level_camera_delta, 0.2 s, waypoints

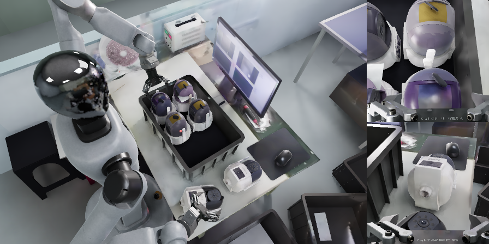R 130 1163 307, 57 58 58, 70 2 -71, 102. L -122 1086 819, 20 92 -32, -85 0 -53, 101. Camera 1346, 0 85 52, 100 0 0

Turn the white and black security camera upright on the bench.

L482431529500500500501
